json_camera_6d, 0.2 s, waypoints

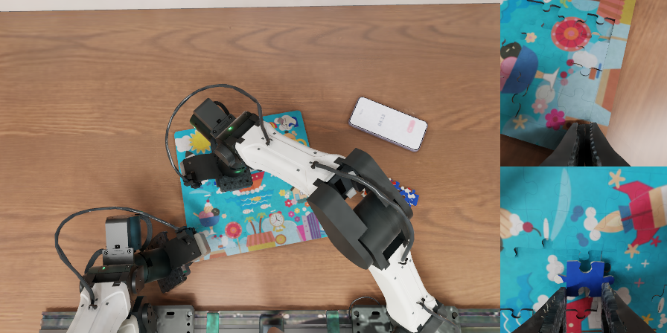R -54 22 905, -19 31 93, -23 -94 27, 24. L -114 180 860, 61 -2 80, 43 85 -31, 0. Camera 890, -2 -33 -95
{"right": {"position": [-0.054, 0.022, 0.905], "rotation": [-0.955, 0.161, -0.247, -0.228, -0.936, 0.270], "gripper": 0.024}, "left": {"position": [-0.114, 0.180, 0.860], "rotation": [0.666, -0.531, -0.524, 0.435, 0.847, -0.306], "gripper": 0.000}}

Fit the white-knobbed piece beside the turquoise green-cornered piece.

{"right": {"position": [-0.057, 0.019, 0.903], "rotation": [-0.956, 0.156, -0.248, -0.220, -0.941, 0.256], "gripper": 0.020}, "left": {"position": [-0.119, 0.191, 0.866], "rotation": [0.693, -0.537, -0.481, 0.438, 0.844, -0.310], "gripper": 0.000}}
